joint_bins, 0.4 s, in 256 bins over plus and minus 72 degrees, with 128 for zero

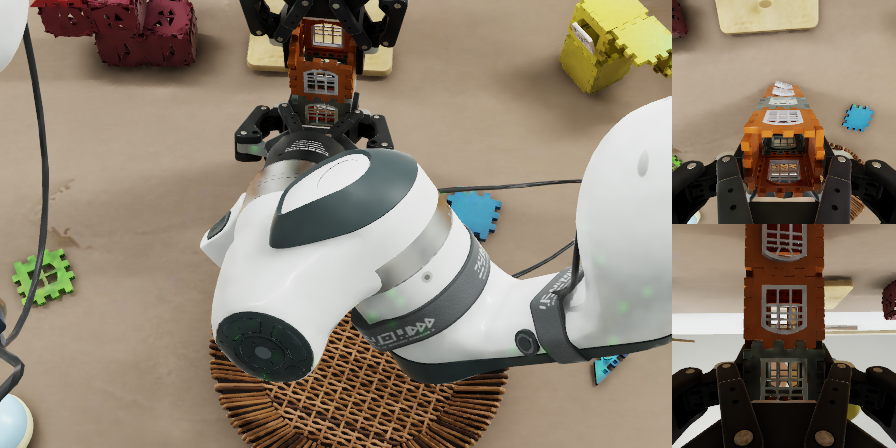R joints 6 25 45 -118 -107 120 -54, 567 35 112, 91 -7 -41, 7 100 0, 54. L joints -18 23 -19 -86 7 107 -32, 570 34 173, 0 0 -100, -8 -100 0, 61. Camera -7 2 867, 50 2 -86, 4 -100 0

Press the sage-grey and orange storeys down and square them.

128 128 128 128 128 128 128 43 128 128 128 128 128 128 128 178
